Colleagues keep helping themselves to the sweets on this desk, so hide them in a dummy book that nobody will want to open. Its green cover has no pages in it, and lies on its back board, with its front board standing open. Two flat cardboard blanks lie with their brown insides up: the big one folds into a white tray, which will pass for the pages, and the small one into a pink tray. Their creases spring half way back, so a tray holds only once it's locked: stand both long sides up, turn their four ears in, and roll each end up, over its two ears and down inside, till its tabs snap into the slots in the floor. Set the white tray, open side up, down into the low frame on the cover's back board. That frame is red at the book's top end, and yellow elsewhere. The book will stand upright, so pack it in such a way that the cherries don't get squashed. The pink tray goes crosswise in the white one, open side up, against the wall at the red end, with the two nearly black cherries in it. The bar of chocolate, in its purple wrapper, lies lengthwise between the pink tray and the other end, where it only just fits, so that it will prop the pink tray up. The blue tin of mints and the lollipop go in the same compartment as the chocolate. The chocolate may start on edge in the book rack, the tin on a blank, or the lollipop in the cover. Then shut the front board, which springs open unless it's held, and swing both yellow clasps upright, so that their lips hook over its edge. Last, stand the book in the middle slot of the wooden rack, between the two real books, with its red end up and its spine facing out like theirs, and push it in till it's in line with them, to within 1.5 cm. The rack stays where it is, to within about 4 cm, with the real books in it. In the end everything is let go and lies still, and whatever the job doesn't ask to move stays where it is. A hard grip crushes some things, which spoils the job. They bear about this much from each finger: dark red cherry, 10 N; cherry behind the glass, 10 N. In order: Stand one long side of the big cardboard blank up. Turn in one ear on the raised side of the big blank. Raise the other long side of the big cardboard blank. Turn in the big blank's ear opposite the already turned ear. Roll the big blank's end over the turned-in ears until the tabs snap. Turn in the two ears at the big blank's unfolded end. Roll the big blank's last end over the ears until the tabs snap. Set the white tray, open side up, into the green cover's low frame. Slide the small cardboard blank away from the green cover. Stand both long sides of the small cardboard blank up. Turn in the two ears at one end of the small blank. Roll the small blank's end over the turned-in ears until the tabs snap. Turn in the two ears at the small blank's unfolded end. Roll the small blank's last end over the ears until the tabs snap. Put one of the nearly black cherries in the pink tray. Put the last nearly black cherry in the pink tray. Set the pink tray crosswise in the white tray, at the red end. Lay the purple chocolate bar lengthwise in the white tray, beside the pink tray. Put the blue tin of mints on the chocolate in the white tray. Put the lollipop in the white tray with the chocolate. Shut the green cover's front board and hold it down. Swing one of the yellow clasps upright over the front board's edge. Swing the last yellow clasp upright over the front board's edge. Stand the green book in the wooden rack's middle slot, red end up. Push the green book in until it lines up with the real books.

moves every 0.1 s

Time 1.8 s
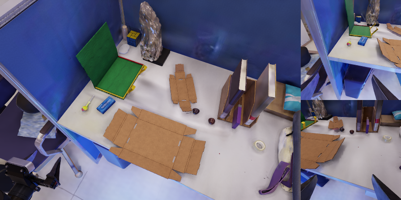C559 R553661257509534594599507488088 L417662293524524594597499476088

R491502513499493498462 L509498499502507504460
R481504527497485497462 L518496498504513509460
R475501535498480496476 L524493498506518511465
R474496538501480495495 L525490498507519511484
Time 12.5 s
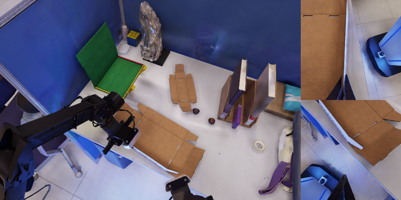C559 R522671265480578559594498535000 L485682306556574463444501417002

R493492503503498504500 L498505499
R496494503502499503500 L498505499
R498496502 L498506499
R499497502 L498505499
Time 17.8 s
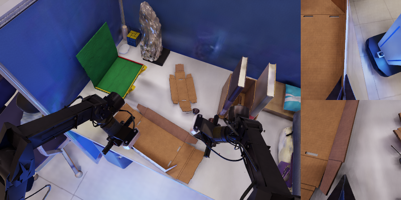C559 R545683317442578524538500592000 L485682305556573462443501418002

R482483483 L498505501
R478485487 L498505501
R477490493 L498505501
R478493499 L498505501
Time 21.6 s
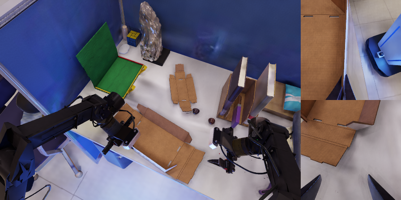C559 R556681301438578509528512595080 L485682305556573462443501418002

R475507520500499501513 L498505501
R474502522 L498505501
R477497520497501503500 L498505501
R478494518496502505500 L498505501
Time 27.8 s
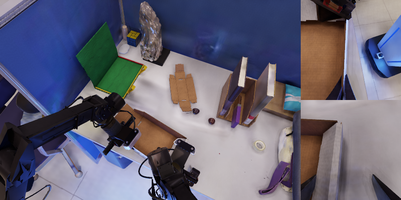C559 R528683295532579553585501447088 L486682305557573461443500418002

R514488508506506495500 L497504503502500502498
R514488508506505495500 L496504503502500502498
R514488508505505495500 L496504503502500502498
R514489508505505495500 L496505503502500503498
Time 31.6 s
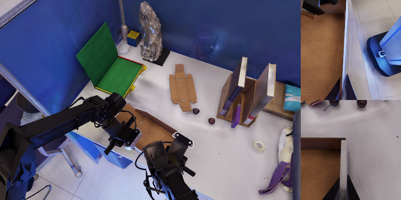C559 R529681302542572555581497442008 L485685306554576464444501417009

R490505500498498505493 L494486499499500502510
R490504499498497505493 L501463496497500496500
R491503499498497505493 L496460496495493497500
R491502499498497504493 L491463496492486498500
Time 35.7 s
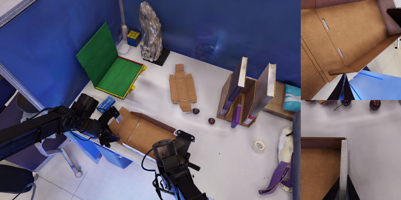C559 R530681305530574560589500455008 L473678312564577495549454426000

L520503512494487503500
L510489522494486503500
L500474532495486503500
L501480537495487504500
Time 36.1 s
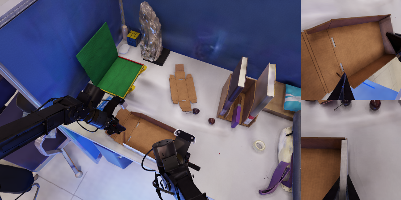C559 R530681305530574560589500455008 L477671322564577501560451437000

L507497535493488505500
L512508531492489505500
L508506520495492504500
L508503522496492503500
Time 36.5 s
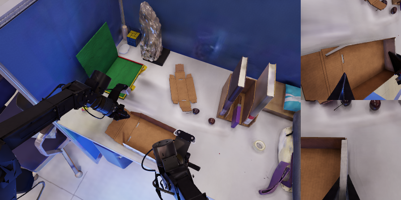C559 R530681305530574560589500455008 L482670333562579502568448449000

L512504529495491503500
L514505535495489504500
L507506522496492504500
L505516517497494504500
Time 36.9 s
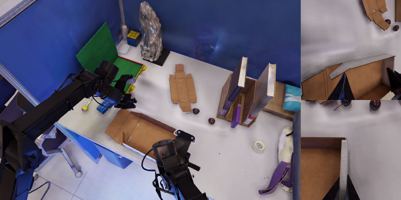C559 R530681305530574560589500455008 L487671344560580504574447458000

L508525520497495503500
L506524516498496503500
L496518498499498503500
L489509487
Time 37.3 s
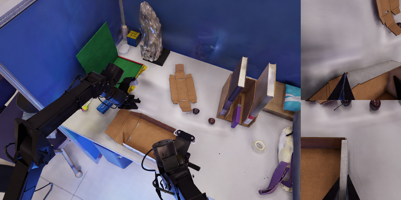C559 R530681305530574560589500455008 L487679345558581502576447463000

L491502482
L495496483504499500500
L501497482503499500500
L504499482
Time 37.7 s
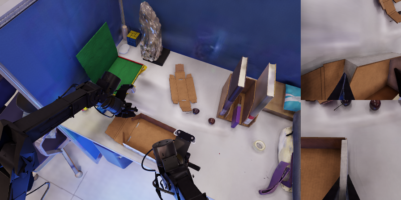C559 R530681305530574560589500455008 L486679337558581503576447463000

L489487494
L473474507
L460478511
L457491508
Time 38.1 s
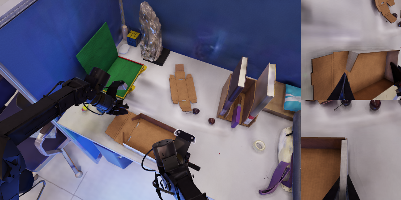C559 R530681305530574560589500455008 L477672337559581505576447463000

L459501504
L476501501
L475502502
L470504501
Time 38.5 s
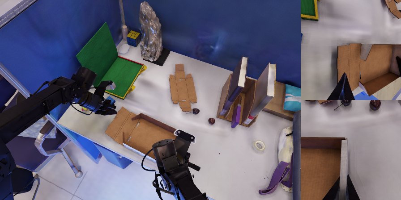C559 R530681305530574560589500455008 L467673337559581504576447463000

L465506503
L477516500
L493526495
L513519490
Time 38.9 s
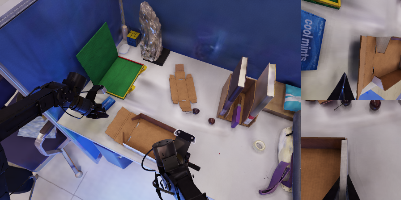C559 R530681305530574560589500455008 L459679336558581504576447464000

L524507489
L528501487
L526498488
L524496489
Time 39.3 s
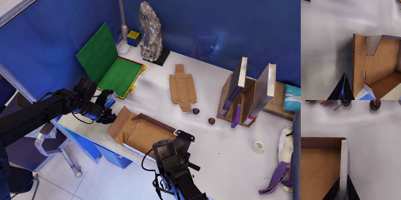C559 R530681305530574560589500455008 L469680332559581505576447462000

L525496486501499502500
L522496486502500506500
L518494490504499509500
L512494494504499506500
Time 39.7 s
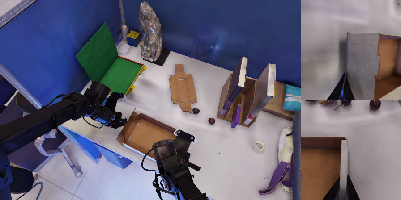C559 R530681305530574560589500455008 L477678327553585507579454460000

L509493495506499510500
L509492495508500515500
L511490493510500518500
L509491495510500518500
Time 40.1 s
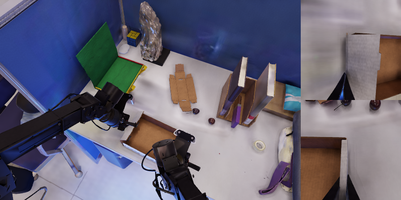C559 R530681305530574560589500455008 L480675326539591515585470456000

L505493497510499519500
L502495497510498521500
L498499498506498515500
L495502500503499507500
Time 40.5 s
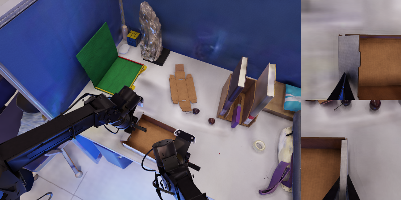C559 R530681305530574560589500455008 L484671324520595525589494454000

L495504502500499503500
L495503502
L497503502
L497503502
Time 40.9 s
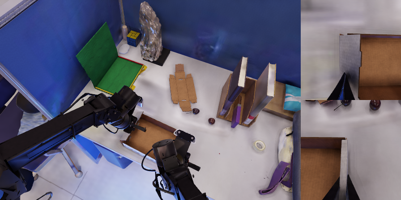C559 R530681305530574560589500455008 L483671324519595525589494455000

L497502501
L498502501
hold
hold
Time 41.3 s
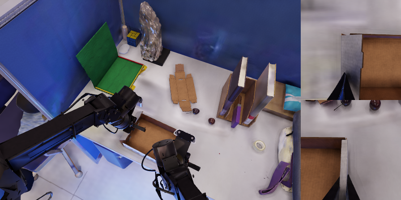C559 R530681305530574560589500455008 L482672325517595525589496455000

hold
hold
L503499498501500501540
L505499497502500502540
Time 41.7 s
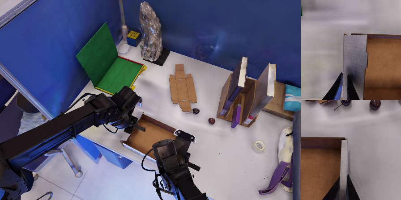C559 R530681305530574560589500455008 L482672325516595526589497455019

L508499495502500503530
L509498495502500503510
L505505497
L502511499
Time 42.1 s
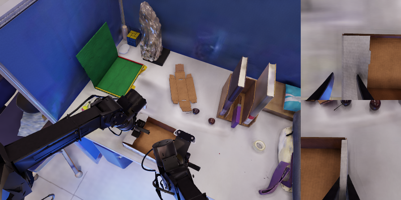C559 R530681305530574560589500455008 L485672323514595528589501455039

L501515500
L500514500
L499511501
L499507501
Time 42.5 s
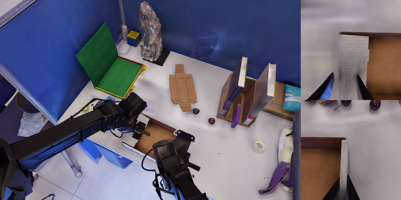C559 R530681305530574560589500455008 L485676323514595528589500455039

L499507501
L499508501
L499510501
L498510501
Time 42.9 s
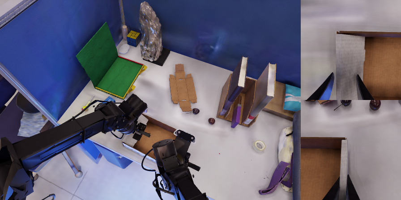C559 R530681305530574560589500455008 L485679323514595528589500455039

L498507501
L498503501
L498502501
L498502501
L498502501
L498502501
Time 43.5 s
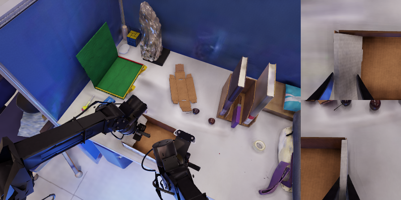C559 R530681305530574560589500455008 L485680323514595528589500455039

L498501501
hold
hold
L498503501500500500461
L496505502500500500461
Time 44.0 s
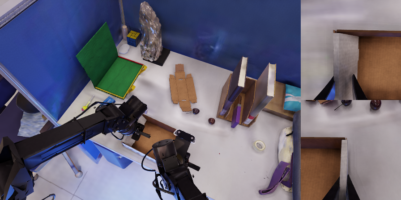C559 R530681305530574560589501455008 L485681323514595528589500455018

L496505502500500501474
L500503501500500500490
L501502500500500500492
L501502500500500500492
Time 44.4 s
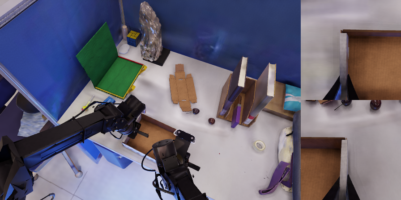C559 R530681305530574560589501455008 L484681324513595528589501455008

L501502500500500500492
L501502500
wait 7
R501500500500501499519 L501502500500500500514
R501500500500501499519 L501502500500500500512
R502498501501501499514 L501501500500500500509
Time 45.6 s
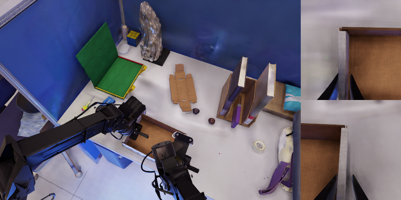C559 R529685302528578556590498457025 L483683323512596527589501455019

R504488508506502499500 L502495500
R504488509506503499500 L502495501
R504491506504502499500 L501495501
R503495504 L501495501
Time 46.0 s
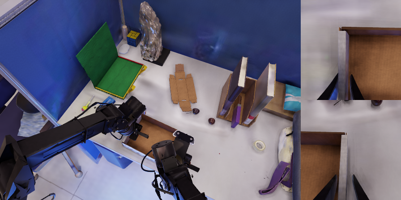C559 R529683304530576558589499455026 L484683323512596527589501455019

R496486494 L499481496501501499500
R491477485 L496467491500502498500
R492473477 L496468488501510497500
R498478473 L497479488501517495500
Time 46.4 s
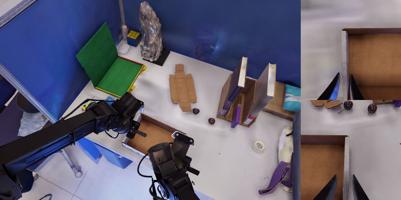C559 R527673299529574561589502455026 L483672321518594529586499449019

R512484474 L498491489501522495500
R523489477 L500494491501523494500
R527493481 L501493493502523493500
R523495483 L502494492502524492500
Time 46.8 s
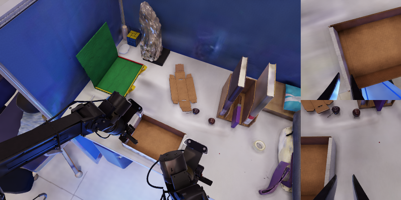C559 R535667292531574560588501453026 L482669318531592524570495429019

R514498488 L502495492502524492500
R508500492498498500500 L502496492502524493500
R502503495 L502496492503523493500
R500503497 L502497491502523492500
